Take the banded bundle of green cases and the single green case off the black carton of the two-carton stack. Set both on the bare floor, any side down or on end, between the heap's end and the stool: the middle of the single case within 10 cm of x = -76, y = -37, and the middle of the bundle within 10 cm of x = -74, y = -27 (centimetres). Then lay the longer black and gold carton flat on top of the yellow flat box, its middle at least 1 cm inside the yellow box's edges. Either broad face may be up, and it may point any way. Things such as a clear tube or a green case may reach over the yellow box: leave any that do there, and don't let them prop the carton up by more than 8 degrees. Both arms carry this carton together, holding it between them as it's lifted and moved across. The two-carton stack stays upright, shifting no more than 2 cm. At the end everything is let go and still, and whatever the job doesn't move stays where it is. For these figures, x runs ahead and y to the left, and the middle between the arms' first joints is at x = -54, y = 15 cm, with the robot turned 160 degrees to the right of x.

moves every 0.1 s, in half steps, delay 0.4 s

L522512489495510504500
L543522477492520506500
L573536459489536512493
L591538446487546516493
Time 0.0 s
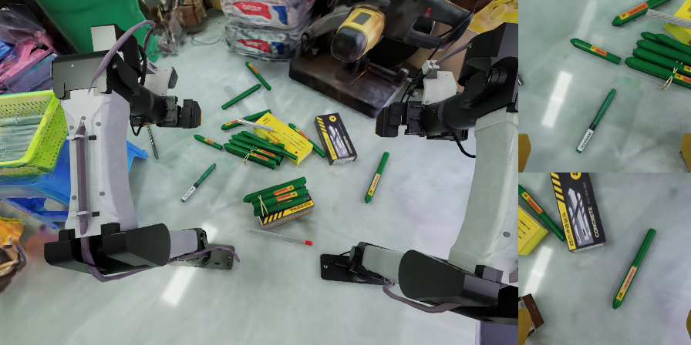C562 R571604328504587549600501491094 L436606342507588547600497491094

L600538439487550519493
L599542440488552520500
L594546441488550520494
L593546442488548520495
L593544442487546519493
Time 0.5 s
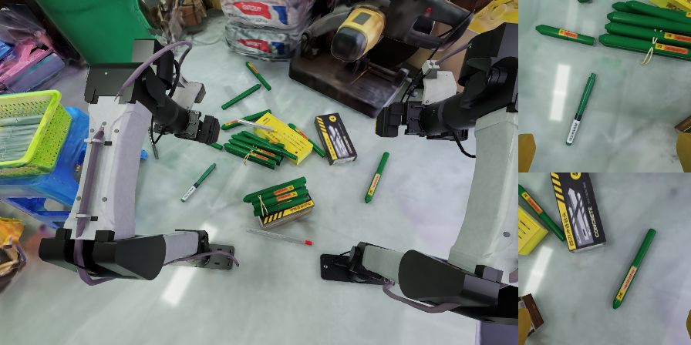C562 R571604328504587549600501491094 L453615335512593534594500466086

L595548445486544520495
L597554447481544521494
L597556447481544521495
L595554448483544520493
L596550450486544517495
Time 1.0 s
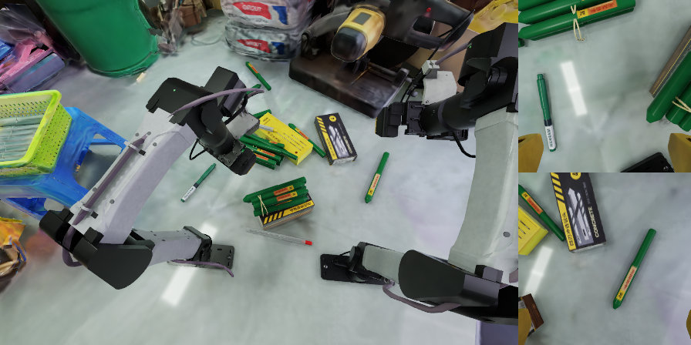C562 R571604328504587549600501491094 L473624323511597521574506433077

L584536460489538512500
L575520471492532506500
L552498487497520497500
L533488498502510493500
L521484503502504490500
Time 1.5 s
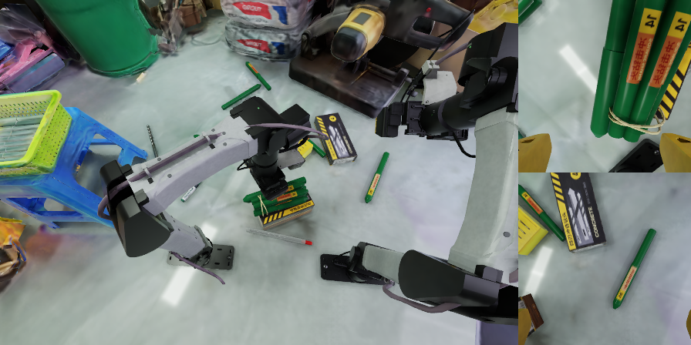C562 R571604328504587549600501491094 L492637311498600503547504412067

L520482504502504490500
L520484504504504492500
L520482504502504490500
L515488503502504493500
L510494499
L506498498
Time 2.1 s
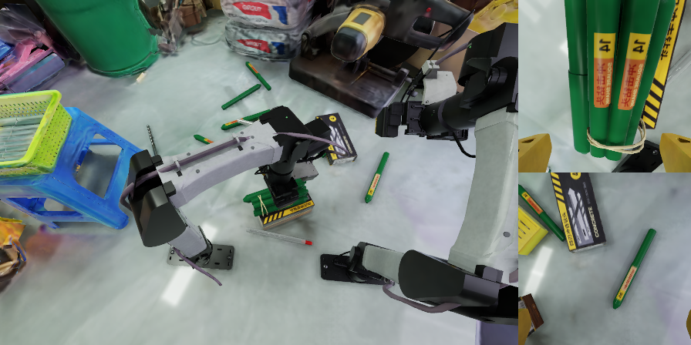C562 R571604328504587549600501491094 L498640308494600501538503407067

L504498499
hold
hold
hold
hold
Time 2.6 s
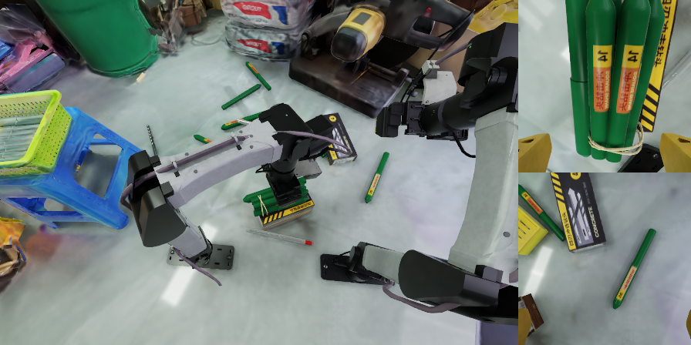C562 R571604328504587549600501491094 L500639309497600502536503407067

L502520499500504500500
L505538496500510500500
L495538491497508505500
L483546486495508510500
L485546489495506507500
L484550487496506508500
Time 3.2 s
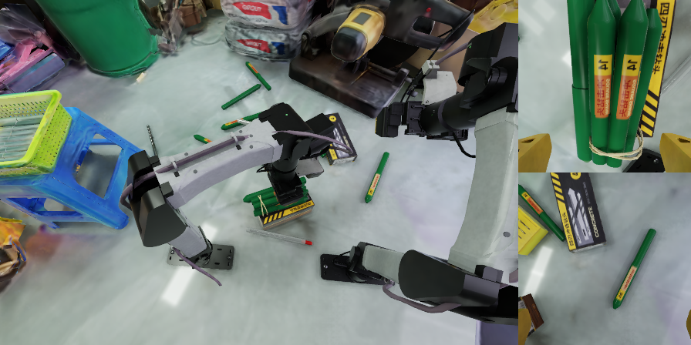C562 R571604328504587549600501491094 L502639310500600504535504407067

L484542487496506508500
L482536489496504508500
L481534490496502508500
L481534490496500508500
L481534490495500507500
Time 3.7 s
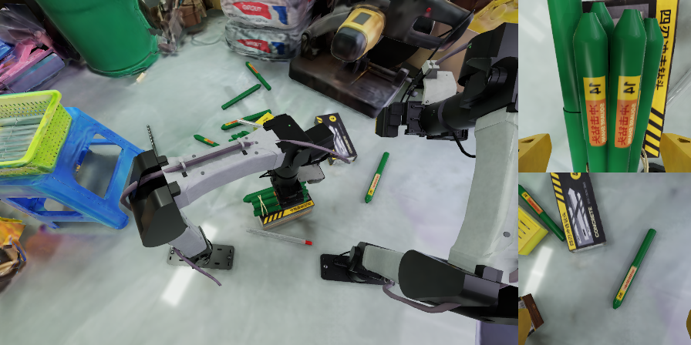C562 R571604328504587549600501491094 L503645309501600504531503405067

L482534491495500507500
L482530491496500508500
L479524491496500508500
L479522491496500508500
L481520493496500508500
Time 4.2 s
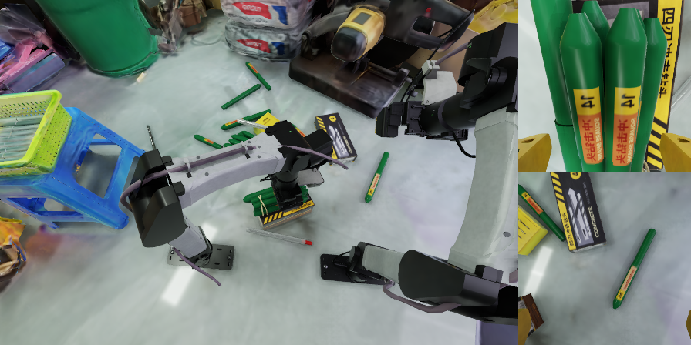C562 R571604328504587549600501491094 L503650309501600504529503404067

L481518493496500508500
L481518493496500508500
L485514495497500505500
L490508498
L494504500
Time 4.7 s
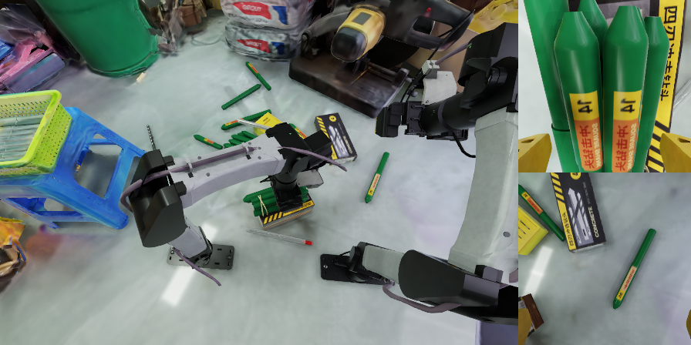C562 R571604328504587549600501491094 L503651309500600503529503404067

hold
hold
hold
hold
L500498500500498500463
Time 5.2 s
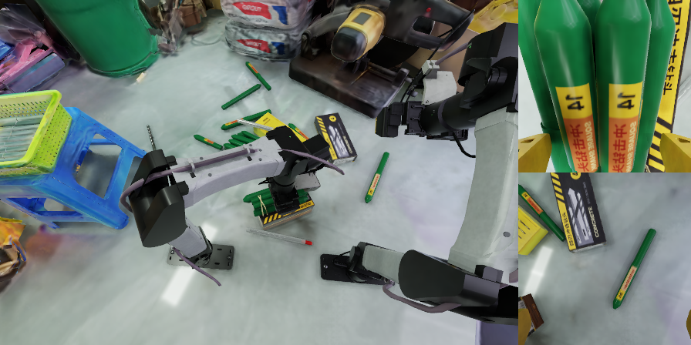C562 R571604328504587549600501491094 L501652308497600502529502404067

L500498500500500500463
L500498500500500500483
L502498499499498498490
L502498499499500498490
L503498497500500500490
L502472493
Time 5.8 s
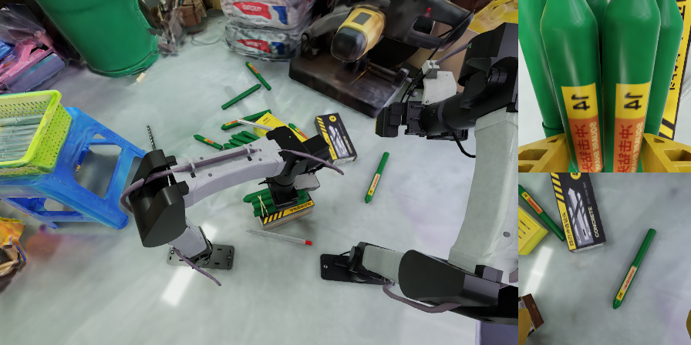C562 R571604328504587549600501491094 L501653308497600502529503404041

L504446492
L493424485
L497406487507498489490
L471414506510494484490
L441424524512490480490
L415442551512484480490
L391468569509482489490
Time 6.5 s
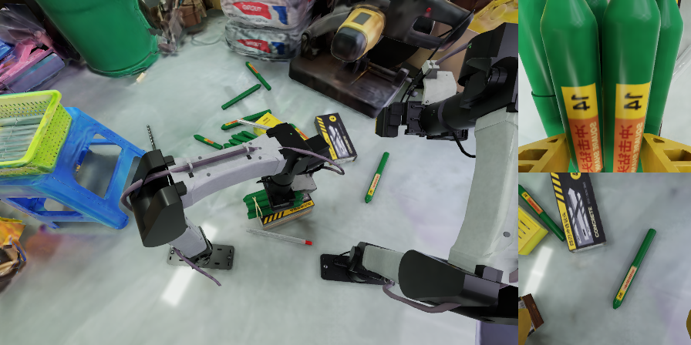C562 R571604328504587549600501491094 L497649305490599498528501404041

L379486574506486498490
L382490574506490498490
L382488574507492496490
L383486573507494496490
L383486573507494496490
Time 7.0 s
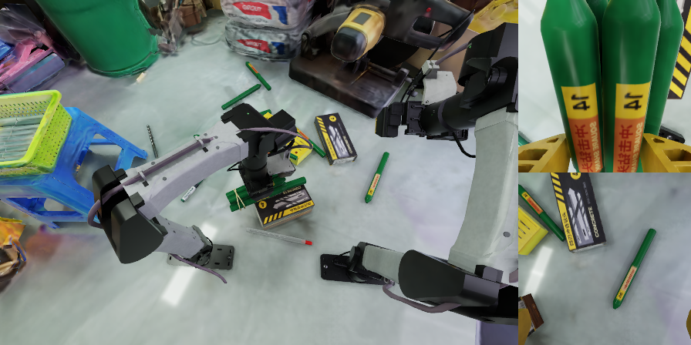C562 R571604328504587549600501491094 L479641313497600498543499410041

L386488576509496498490
L388488582509496498490
L391484590509496498490
L390476596513494497490
L389476597514492498490
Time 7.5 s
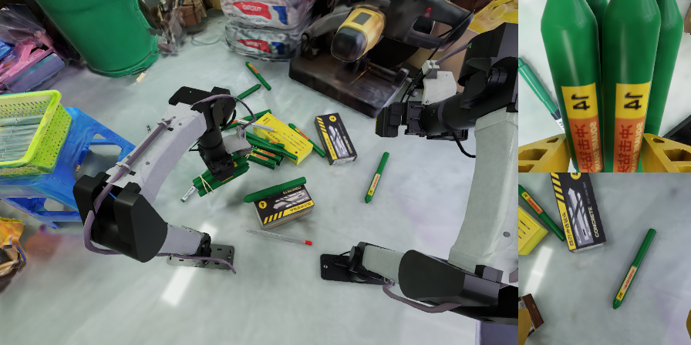C562 R571604328504587549600501491094 L456642326498600495555497417041

L394490588513492500490
L400504583514490501490
L427530562511492501490
L448548547511492501490
L469562529510494502490
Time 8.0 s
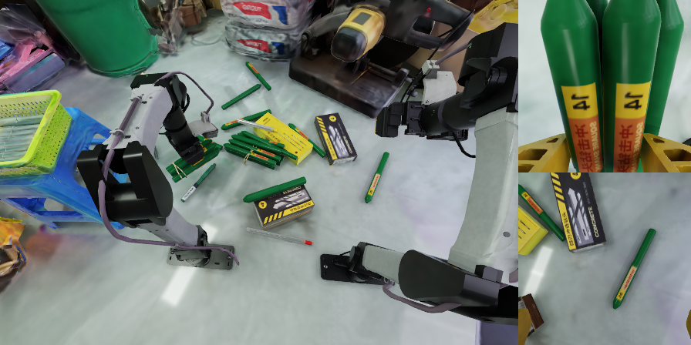C562 R571604328504587549600501491094 L430645342501600492566494425041

L479580510503492500490
L484576500499492498490
L486564502500492500490
L487538503503494500490
L488522505503494500490
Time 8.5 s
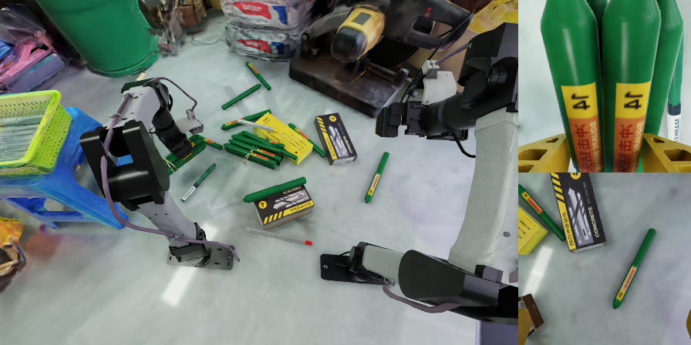C562 R571604328504587549600501491094 L420657351500600498570498428041

L491516505503494500490
L491518508504494502490
L491510505504494502490
L493500504503496500490
L493496504
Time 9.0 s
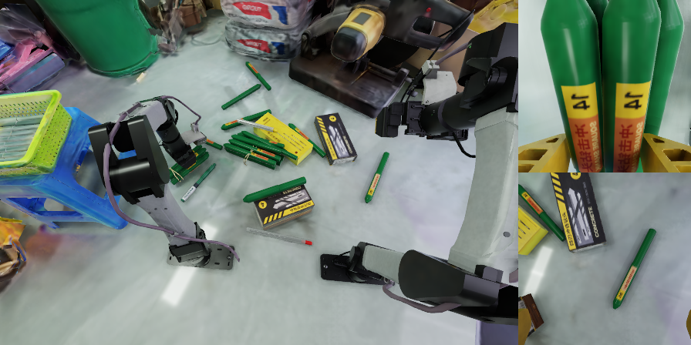C562 R571604328504587549600501491094 L419670350501600495571496429041

L493496504
L493496504
L493496504
L493496504
L493496504
L495496504
L498496504
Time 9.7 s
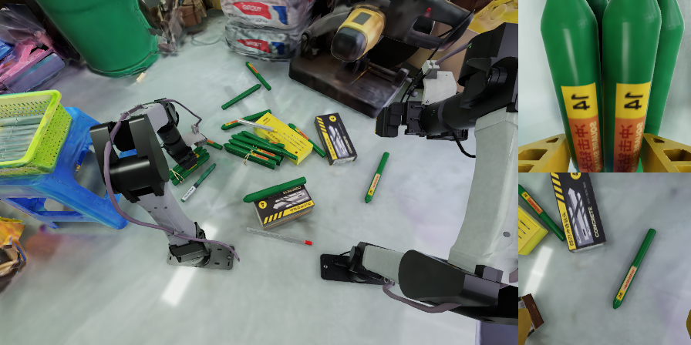C562 R571604328504587549600501491094 L419673350501600496571496430041

L498496504
L498496504
L498496504
L498496504
L498496504
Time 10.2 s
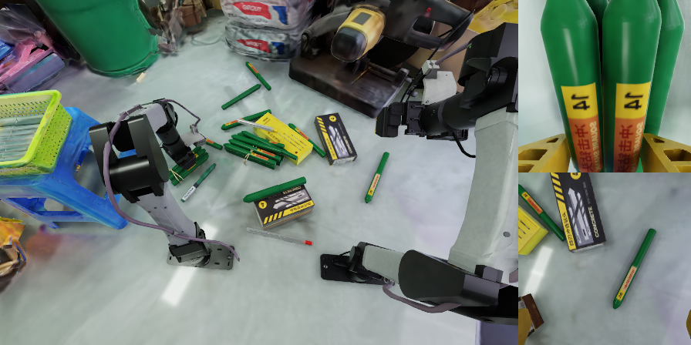C562 R571604328504587549600501491094 L418673350501600496572496431041

L498496504
L498496504
L500496503
L500496503501500502516
L500496503501500502516
L500496503501500502510
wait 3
L500470500
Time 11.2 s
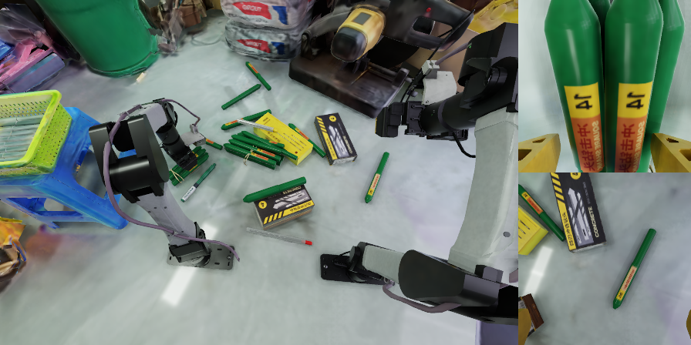C562 R571604328504587549600501491094 L418672351501600496572497431056

L500442500
L509410498503504500500
L517398499504508502500
L549402487504518502500
L578410478503528500500
L608436461500532500500
L616458454500530500500
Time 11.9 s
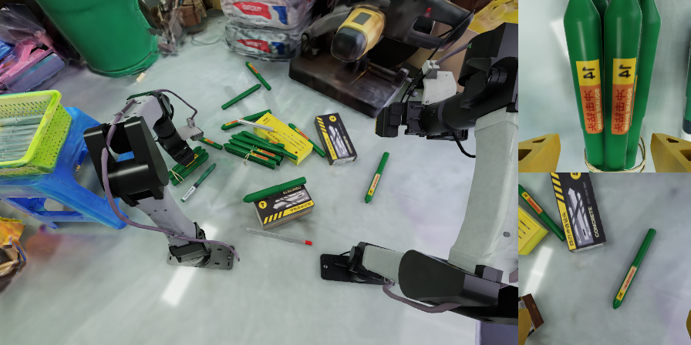C562 R571604328504587549600501491094 L418660350501600497572497431056

L623486440497526500500
L624510426492520499500
L622524418487516500500
L622526418487512500500
L619526417488512502500
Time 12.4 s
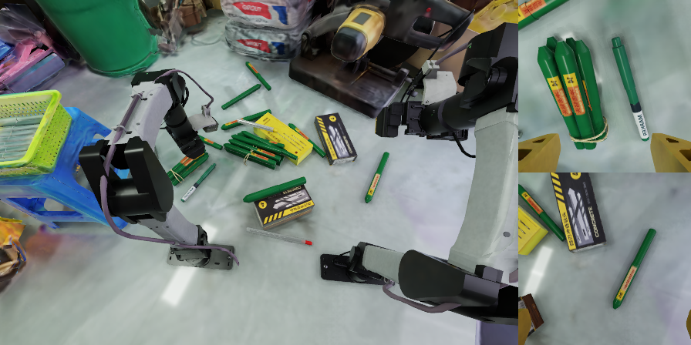C562 R571604328504587549600501491094 L436644346500600502558502418056

L616526417488510502500
L613526417488508505500
L613524417488508505500
L611524421490508506495
L609526428490508506495
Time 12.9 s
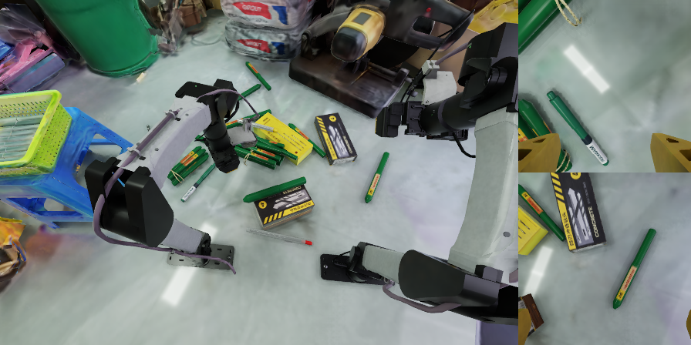C562 R571604328504587549600501491094 L467644332501600502540502409056

L594524444492504506500
L579518457494502505500
L547516475495498504500
L522516489495496504500
L507516496495496504500
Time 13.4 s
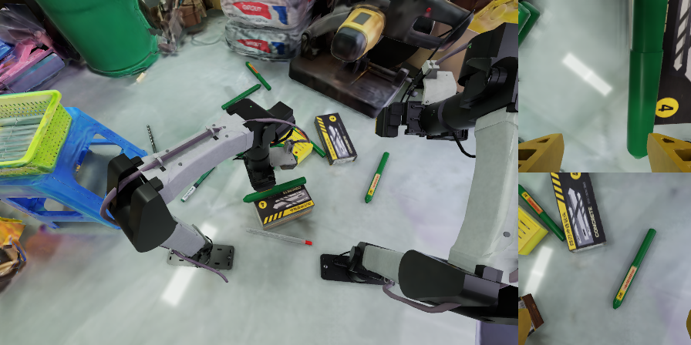C562 R571604328504587549600501491094 L489645318500600500529500404051

L507516496495500504500
L507516496497502505500
L507516496497502505500
L505514496
L502508499
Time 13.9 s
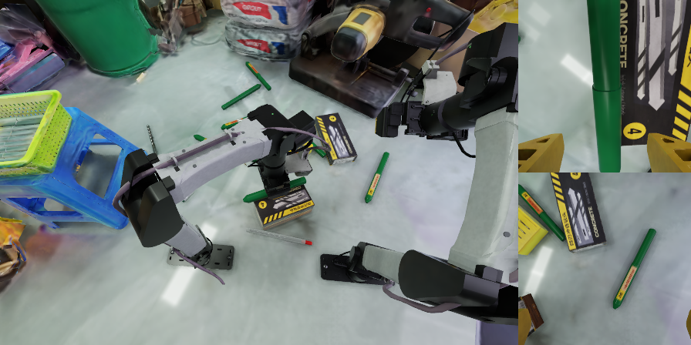C562 R571604328504587549600501491094 L496645315500600500530500405051

hold
hold
hold
hold
hold
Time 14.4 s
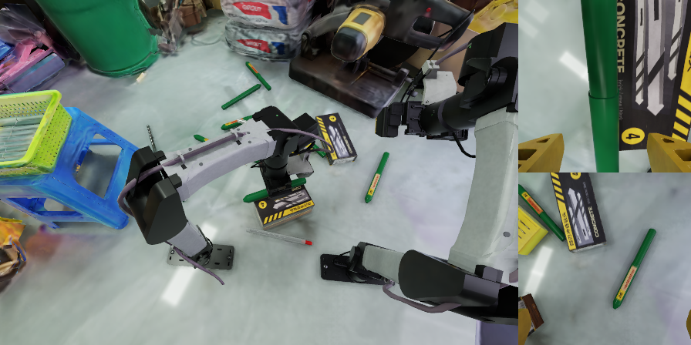C562 R571604328504587549600501491094 L497647314499600499529499404051

L498518501500498500500
L498532501500496500500
L492544496497494503500
L481542490494494508500
L481538490494496508500
L484534490495498507500
L484536490495498507500
L482534491495498507500
L484534490495498507500
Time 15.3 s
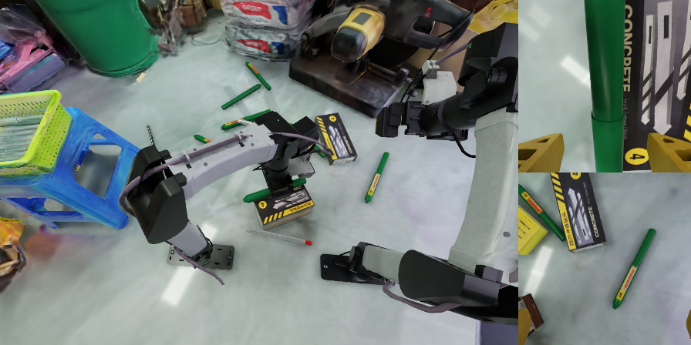C562 R571604328504587549600501491094 L499651316501600501531500405051

L482534489495498507500
L482530489495498507500
L481524490495498507500
L484520490495498507500
L484518490494498505500
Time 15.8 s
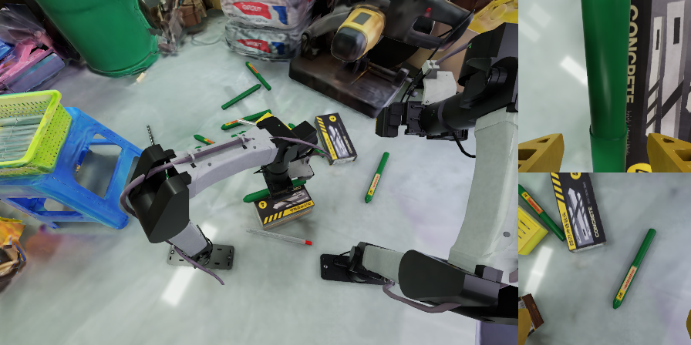C562 R571604328504587549600501491094 L499655316501600501531500405051

L484518490494498505500
L484516490495498507500
L486512493495500504500
L492506496
L495504497
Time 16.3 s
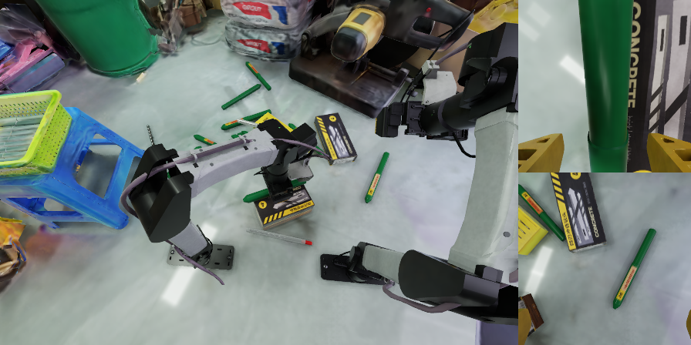C562 R571604328504587549600501491094 L498657315500600500532500405051

hold
hold
hold
hold
L500498500500500500462
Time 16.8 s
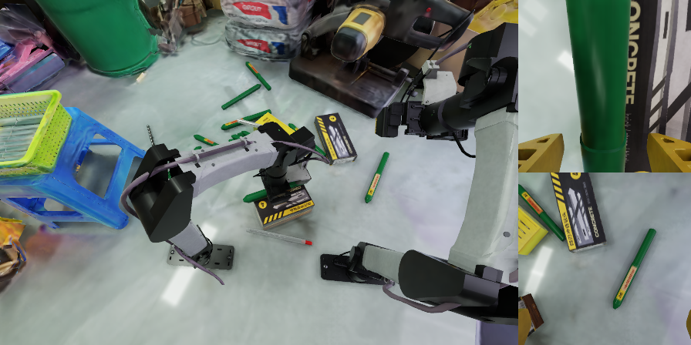C562 R571604328504587549600501491094 L497658314498600499532499405051

L500498500500500500462
L500498500500500500483
L500498500500500500490
L500498500500500500490
L500498500500500500490
L497470503
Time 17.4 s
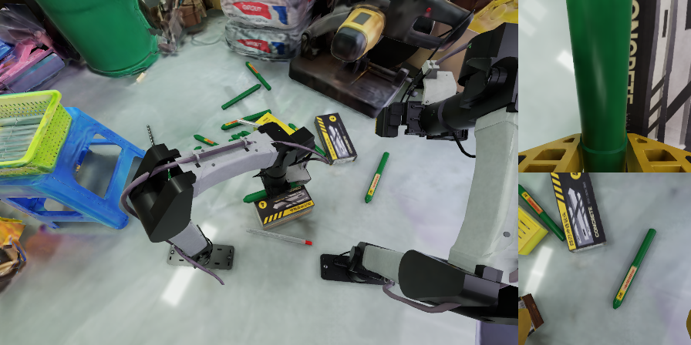C562 R571604328504587549600501491094 L497658314498600498532499405024

L495442504
L464438528505494496490
L439444557509488489490
L402460570509486489490
L385472569509488492490
L376486561507490496490
L373492558504492499490
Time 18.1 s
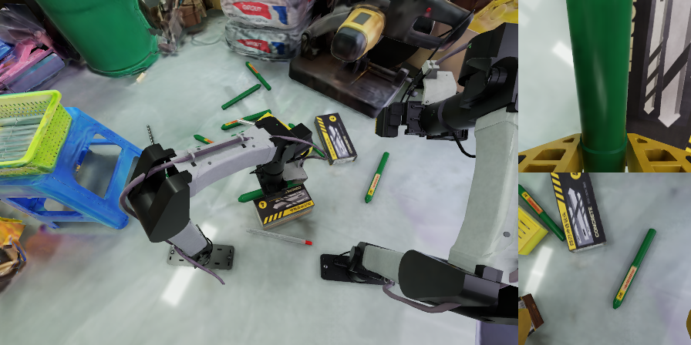C562 R571604328504587549600501491094 L492654315495600495534497406024

L372492556504494499490
L372492559506496498490
L372492559507496499490
L375494559506496500490
L377494568506496500490
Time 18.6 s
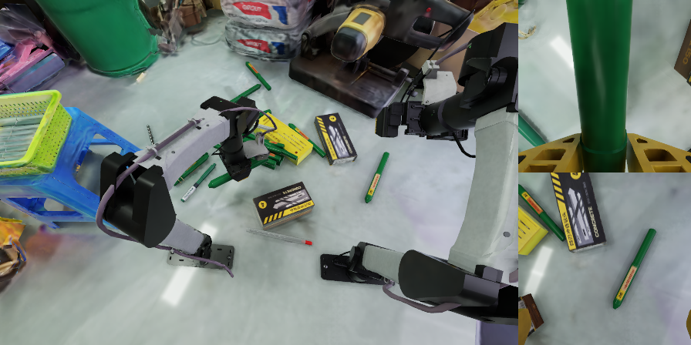C562 R571604328504587549600501491094 L464652330499600495551497414024

L375490578508496501490
L373486582511496501490
L370486582510494502490
L369490580510494502490
L369494577508492504490
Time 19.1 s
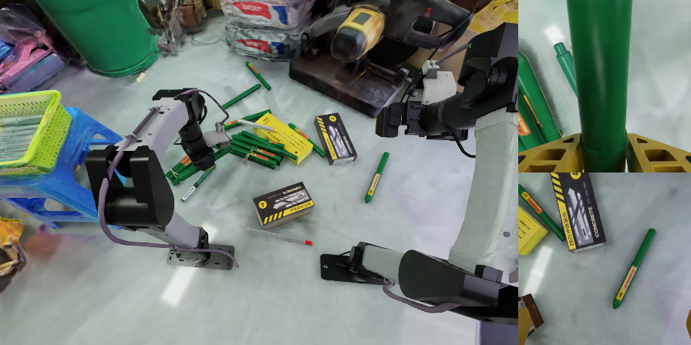C562 R571604328504587549600501491094 L440653338501600493560494420024

L387514565508492504490
L403534556507492505490
L428556542505494503490
L440570538507494505490
L455568528505494503490
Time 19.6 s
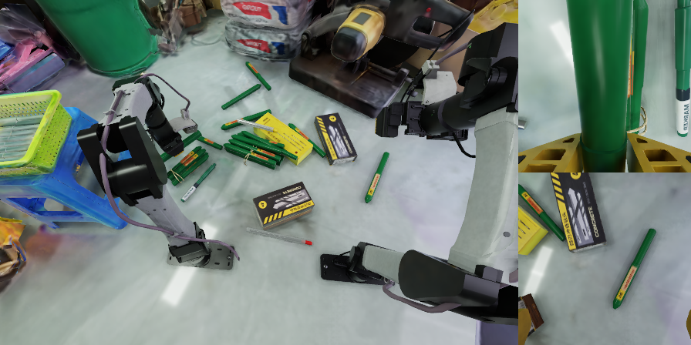C562 R571604328504587549600501491094 L414655352502600495568495427024

L466568513
L480556498
L487542498
L490532498
L490530501
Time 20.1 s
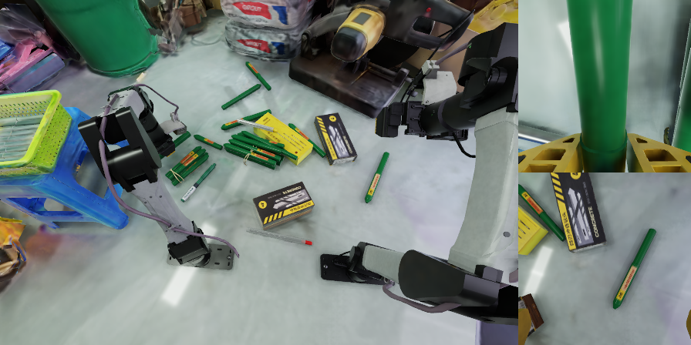C562 R571604328504587549600501491094 L401670360501600498572498430024

L492522496
L492514496
L492506499
L490504501
L490504501
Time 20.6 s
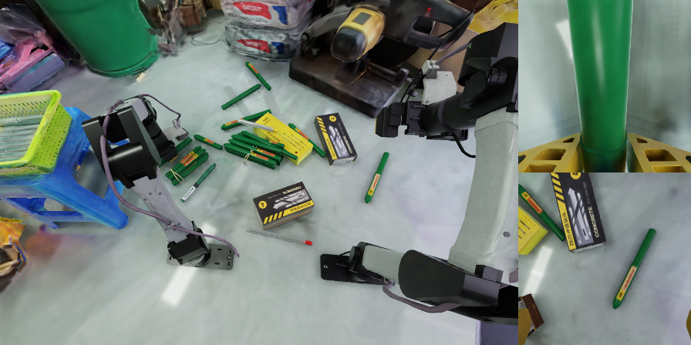C562 R571604328504587549600501491094 L400677360502600497572497430024

L490504501
L492502499
L494502500
hold
hold
hold
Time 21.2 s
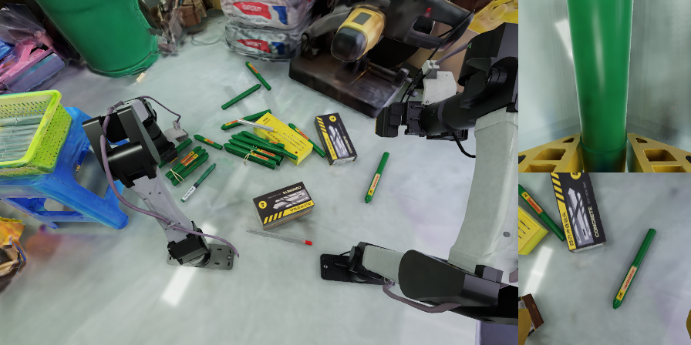C562 R571604328504587549600501491094 L399678360502600497572497431024

L500500500500498500514
L500500500500498500514
L500500500500498500510
hold
hold
hold
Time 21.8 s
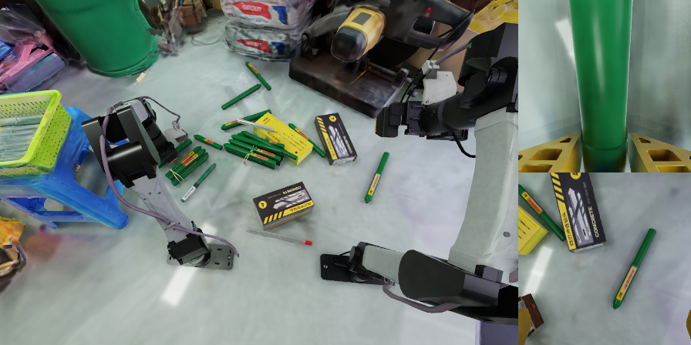C562 R571604328504587549600501491094 L399678360501600497572497431036

L500470500
L500440500
L508404506
L511374519513498502500
L550366518521498500500
L585364520530498498500
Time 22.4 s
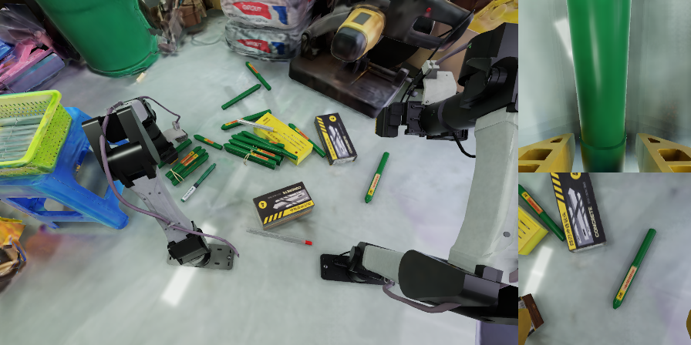C562 R571604328504587549600501491094 L400677358503600493572493431037

L624382516532498491500
L646404505527496485500
R499518517497498500500 L654440487522494479500
R499536535494494500500 L658462479519492479500
R497558552489492499500 L661474476519490479500
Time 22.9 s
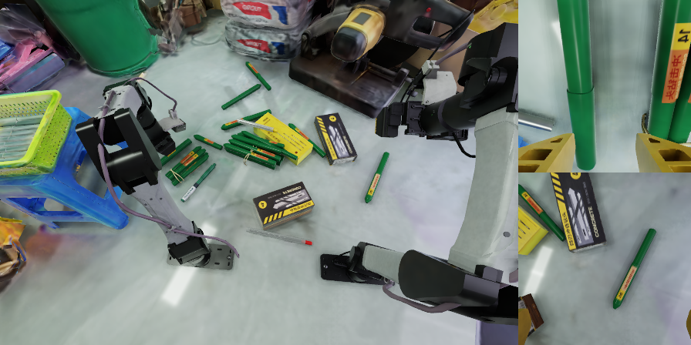C562 R571604328504587549600501491094 L406659358503600499573497432037

R497572558484490500500 L661478476520490478500
R496576561485490497500 L658482473520488478500
R498574559486490496500 L656484470517488477500
R497572558486490496500 L654484469515488477495
R498572557486490496500 L650484467515488477495
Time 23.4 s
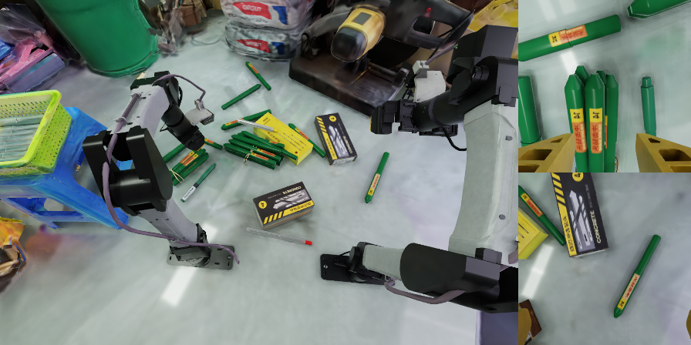C562 R571611336501589546600501495094 L439651357512598514572501431037

R498572559486488496500 L647486467515486477500
R497574558485488497500 L646486465514486480500
R498574559486488496500 L639488466513484481500
R496566564489488496500 L635490467514484483500
R499558567490486495500 L632490470514482483495
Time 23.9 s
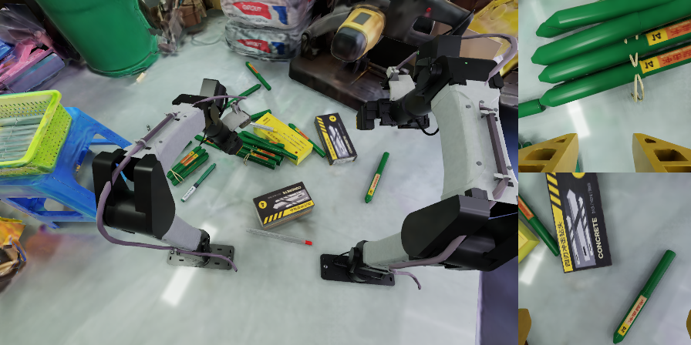C562 R570624348500592540600501500094 L468651353523594527573502431033

R498552572493486495500 L630492471514482486500
R499550577496486495500 L627502473512482487500
R498550575496486495500 L628510478512482487500
R494552570495488494500 L615510487514484488500
R489554570495488494500 L603506494514486488500
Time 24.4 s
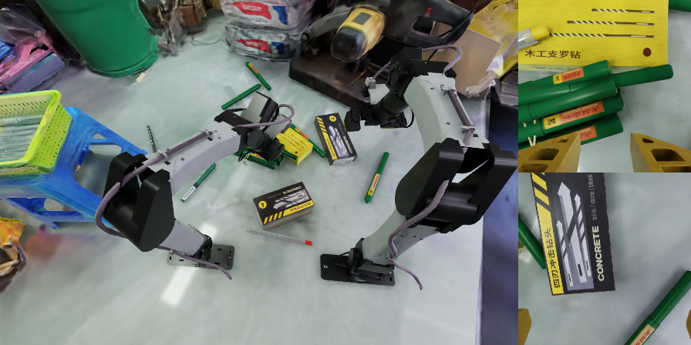C562 R569642360497596527600501508094 L503649347536585539574500432028

R481548558498490494500 L592506503514486488500
R476542546499492496500 L588508504512488490500
R472532535502494496500 L582518504511490491500
R468528530503496497500 L579524504511492491500
R464526523 L574522503511494491500
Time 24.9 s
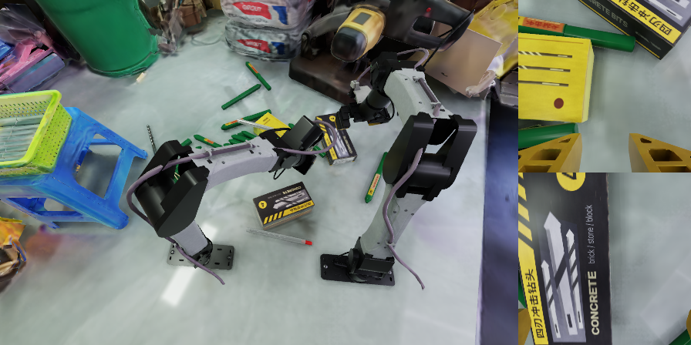C562 R567656373496598520599501514094 L526657343539580545576500435028

R460532515 L571520503510496494500
R474528506 L551500501510496494500
R487526498 L535484501508496494500
R499522496 L524470503508496494500
R502520496 L522470505508498494500
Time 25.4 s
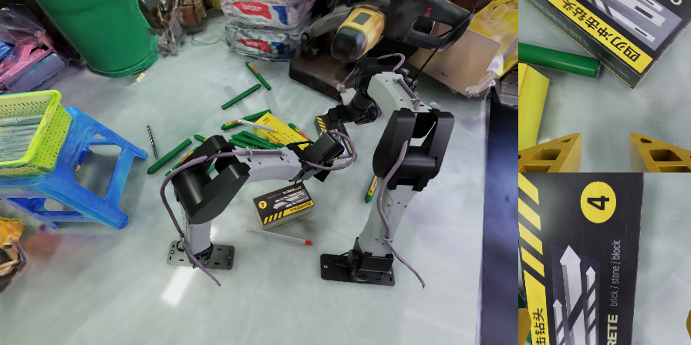C562 R561661377496598521598500519094 L538667343539578549578500437028

R500518497 L521472503508498494500
R500518497 L523472502506500495500
R500516497 L518478500505500496500
R499510498 L511486501
R499504498
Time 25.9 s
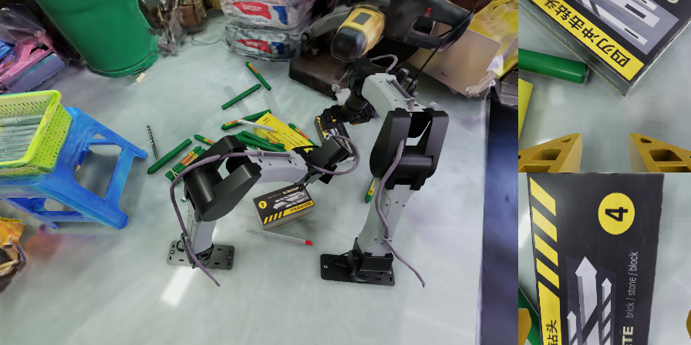C562 R559662378496598522598500519094 L541669343539577551579501439028

hold
hold
hold
hold
L511514507
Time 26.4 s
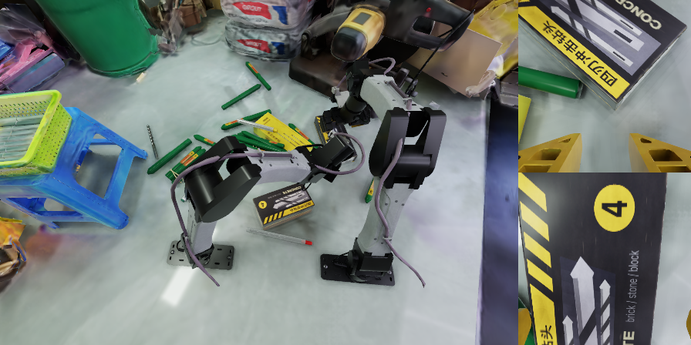C562 R559664377497598520598499517094 L543666343540575553579500439028

L517524514
L519532516
L513526512
R495502504 L512518514
R492506506 L513512515
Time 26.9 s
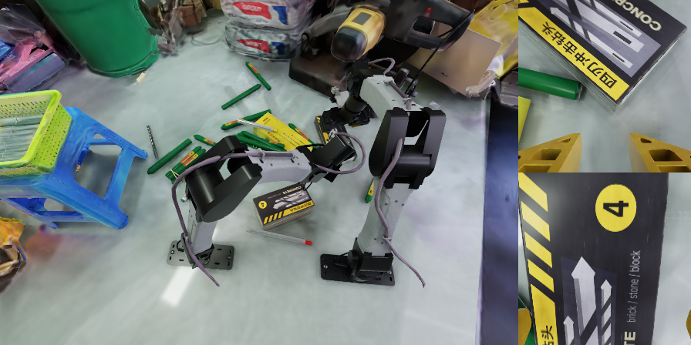C562 R559664377497598520598499517094 L544667344540575553579501439028

R490508506 L512512514
R490510506 L509514513
R492510506 L509514513
R492510506 L510514515500502497500
R495508507 L509512513
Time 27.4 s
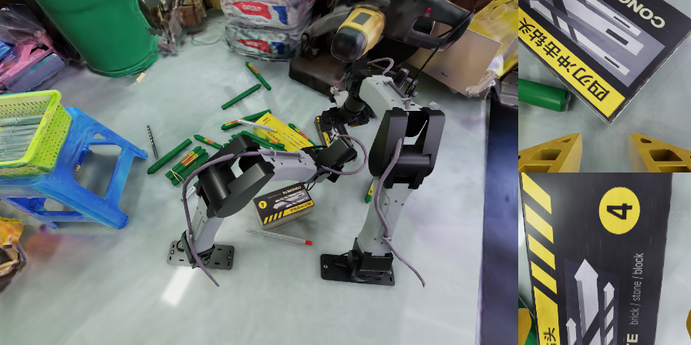C562 R558665378497598520598499518094 L548672346540575553579501439028

R497506505 L506510508
R500502506 L504504505
R501500504 L501502504
R501498504 L501502504
R501498504 L501502504
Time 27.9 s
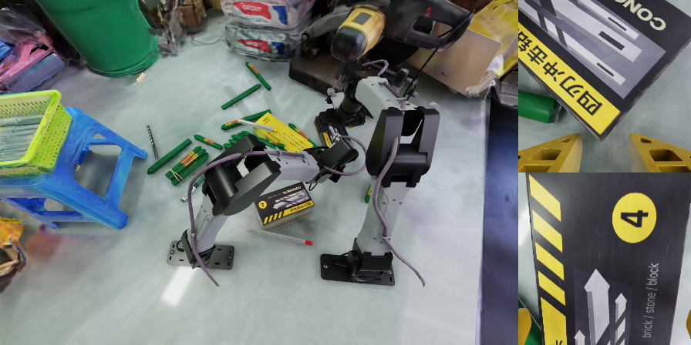C562 R556666378497598520598500518094 L549674347540575553579501439028

R501498504 L500504503
R501498504 L498504504
R501496504 L497504505
R501494504 L497502505
R501494504 L497500503
